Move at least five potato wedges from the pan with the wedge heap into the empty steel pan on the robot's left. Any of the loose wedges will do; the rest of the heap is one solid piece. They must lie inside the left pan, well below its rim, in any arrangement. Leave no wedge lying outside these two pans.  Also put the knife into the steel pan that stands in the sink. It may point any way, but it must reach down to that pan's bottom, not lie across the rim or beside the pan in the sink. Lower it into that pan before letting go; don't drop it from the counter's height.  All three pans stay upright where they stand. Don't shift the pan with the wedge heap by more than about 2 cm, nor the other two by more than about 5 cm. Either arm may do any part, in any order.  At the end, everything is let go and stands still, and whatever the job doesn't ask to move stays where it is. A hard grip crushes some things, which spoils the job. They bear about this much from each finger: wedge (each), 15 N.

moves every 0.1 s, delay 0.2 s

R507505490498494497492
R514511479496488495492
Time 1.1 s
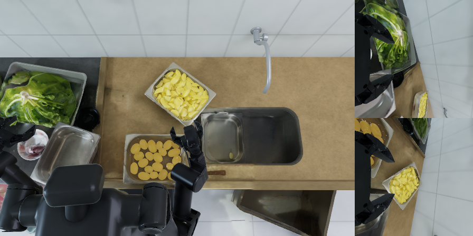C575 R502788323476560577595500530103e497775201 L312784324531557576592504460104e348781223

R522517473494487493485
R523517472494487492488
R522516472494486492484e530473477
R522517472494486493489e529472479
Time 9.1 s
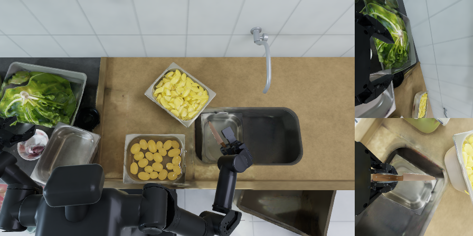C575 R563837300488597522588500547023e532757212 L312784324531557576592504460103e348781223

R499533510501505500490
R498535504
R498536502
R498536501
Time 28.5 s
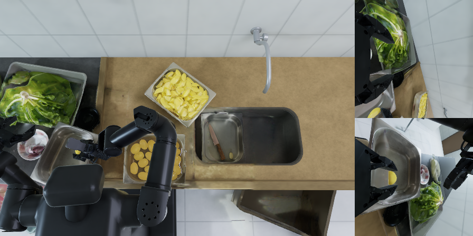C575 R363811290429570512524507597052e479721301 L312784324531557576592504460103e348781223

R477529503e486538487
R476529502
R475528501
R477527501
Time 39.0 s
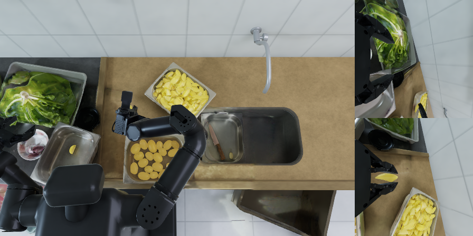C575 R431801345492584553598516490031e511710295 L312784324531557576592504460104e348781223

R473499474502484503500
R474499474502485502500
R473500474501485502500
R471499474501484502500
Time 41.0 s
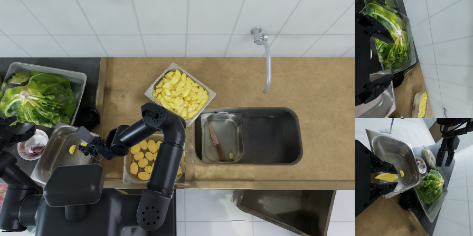C575 R375799295433572518547524585031e489708302 L312784324531557576592504460104e348781223

R471504475501485503500
R471508477501487502500
R472514480501489501500e479525498
R473519481501489501500e482533496
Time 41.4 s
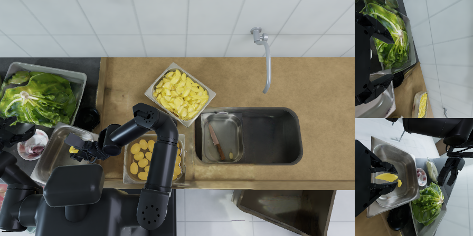C575 R363800285428569504527523593031e481712303 L312784324531557576592504460104e348781223

R475524484499493502500
R477527487500495501500
R482532491
R483534494e495550484
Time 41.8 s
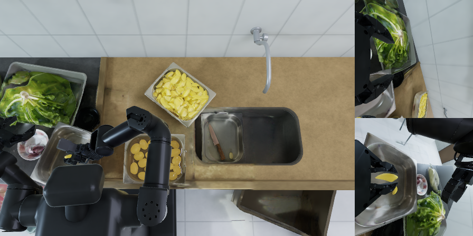C575 R354807280427568497515521597031e474720302 L312784324531557576592504460104e348781223

R484535494e499557479
R484533493497501501500
R486531495497501501500
R486529494497501501500
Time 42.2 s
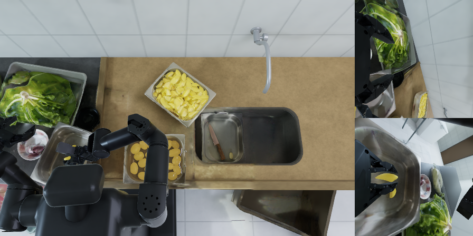C575 R347820279427569496512519597031e469737296 L312784324531557576592504460104e348781223

R490516493497501501514
R495505492497501501511
R497499497499500501508
R499499497
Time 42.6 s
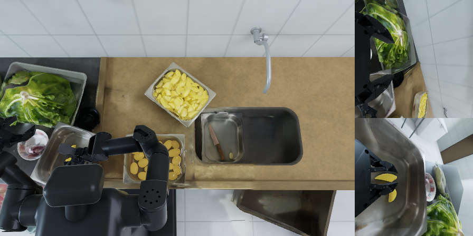C575 R343831278427568495513521597036e469754285 L312784324531557576592504460104e348781223

R499499497
R499500497
R499500498
R503484498
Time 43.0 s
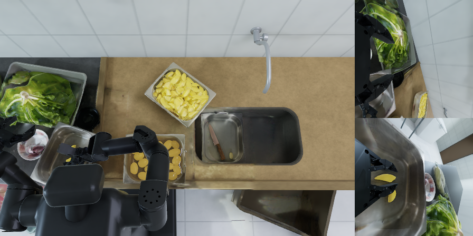C575 R342831278427568495513521597041e469754285 L312784324531557576592504460104e348781223

R506468499
R509453504
R511446505
R511443505
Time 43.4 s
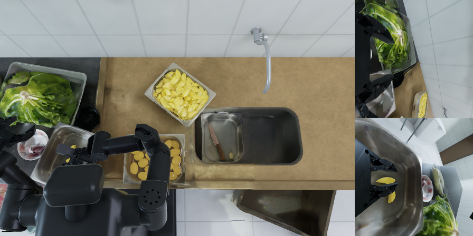C575 R344823276427568494513523597041e472752288 L312784324531557576592504460104e348781223

R511443504e514480512
R511444504502500500540e512479512
R511443504501500501540
R506465505502499501536
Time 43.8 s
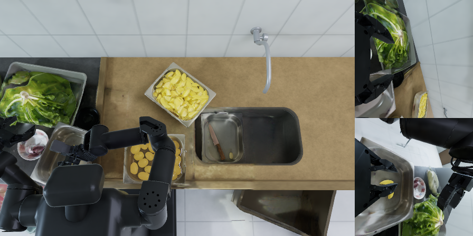C575 R349801276427568494513523596045e477744293 L312784324531557576592504460104e348781223

R502488506502500500518
R501500502501500499508
hold
hold
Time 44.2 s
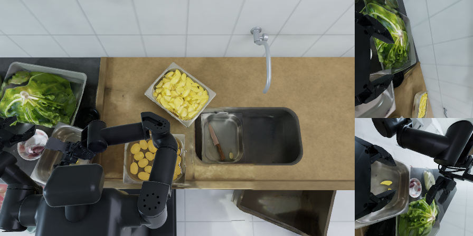C575 R351789277427568494513522597085e480739296 L312784324531557576592504460104e348781223

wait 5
R500501501499501500500e502501500
R500501505498503501500e503499500
R501501510497506501500e505497501
R504505517497510500500e507494502
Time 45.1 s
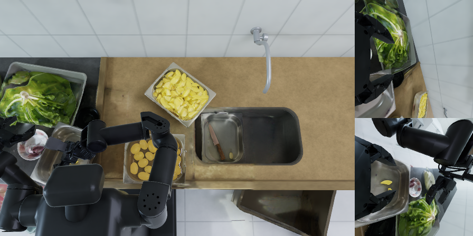C575 R351789278427568495513522597086e480738296 L312784324531557576592504460104e348781223

R505506524496513500500e508492503
R508509531494516499500e509491503
R513511541494520498500e510489504
R519514549495523497500e512487504
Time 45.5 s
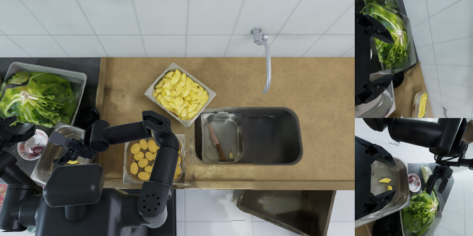C575 R351790285426567502528528592086e482736297 L312784324531557576592504460104e348781223

R527518557495526496500e513486504
R536521564494529495500e514486503
R548523570495532494500e515485503
R560524574496535493500e516484502
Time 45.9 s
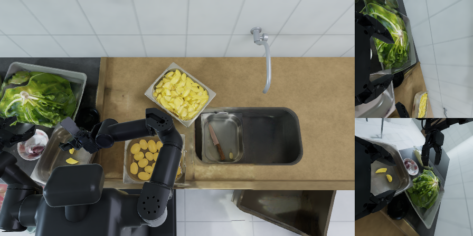C575 R358794303431570519555533577086e486732298 L312784324531557576592504460104e348781223

R573525574496536491500e516483502
R585524571497537490500e516483501
R596520566498539490500e516483500
R604517556498539490500e516484499
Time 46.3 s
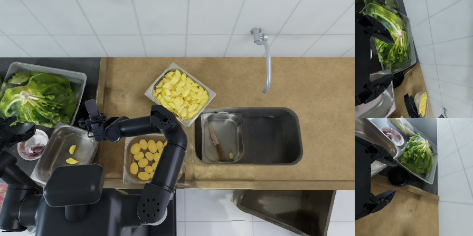C575 R385805336459579545590529531086e492725299 L312784324531557576592504460104e348781223

R609512546499538489500e516485499
R609507535499537489500e514485498
R604503524499535490500e513486498
R598498515500532491500e513487498
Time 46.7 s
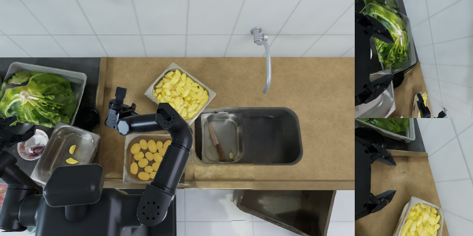C575 R428812358501584554596515475086e498719299 L312784324531557576592504460104e348781223

R588496506501529492500e512489497
R575495500501525493500e510491497
R560495496500520494500e508493498
R544495496500515496500e506494498
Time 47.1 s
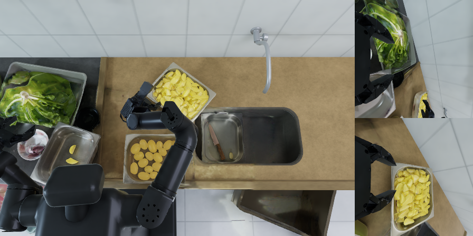C575 R466811363534582546576504435086e503714299 L312784324531557576592504460104e348781223

R526496497500509498500e504496499
R511498499500503499500e502498499
R505500500
R503501499
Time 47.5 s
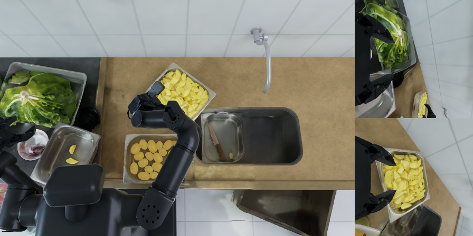C575 R480809361546580539564501423086e504712298 L312784324531557576592504460104e348781223

R502501499
R502501499
R502501499
R502501499
hold
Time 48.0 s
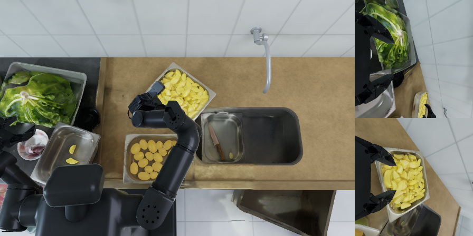C575 R481809362546580539564501423086e505712298 L312784324531557576592504460104e348781223

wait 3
R501509500
R501518500
R501522498
R500522498
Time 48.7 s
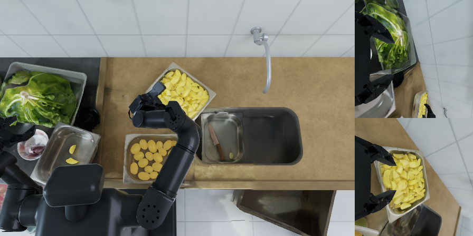C575 R482811362546580539563501423086e505713298 L312784324531557576592504460104e348781223

R499519499
R499517499
R499510499500500500495
R499504499500500500495
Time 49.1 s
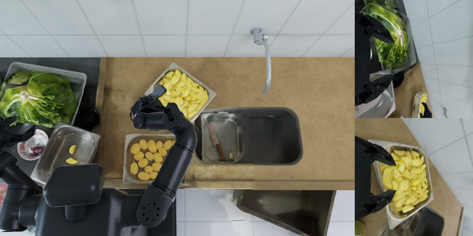C575 R482819361546580539563501423086e503718298 L312784324531557576592504460104e348781223

R499501500500500500494
R498501500500500500494
R498501500500500500494
R499500500500500500494
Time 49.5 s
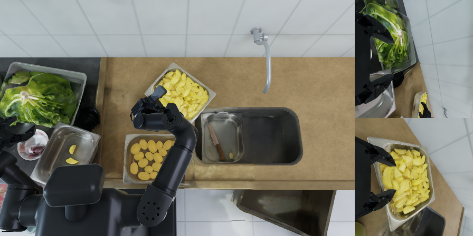C575 R482821361546580538563501422081e502719298 L312784324531557576592504460104e348781223

R500500500500500500494
R500500500500500500494
R500500500500500500494
R500500500500500500495
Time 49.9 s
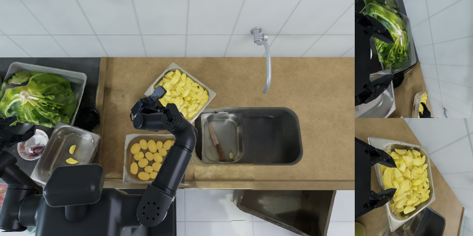C575 R482821361546580538563501423075e502720298 L312784324531557576592504460104e348781223

R500500500500500500495
R500495500500500500507
R500490500
R500481501
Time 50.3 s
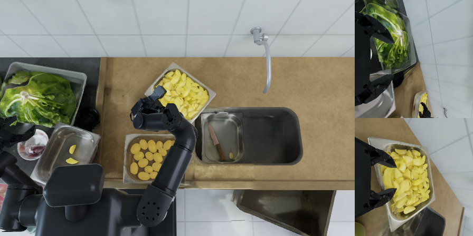C575 R482821361546580538563501422074e502719298 L312784324531557576592504460104e348781223

R500476501
R500470502
R500468502
R500479503
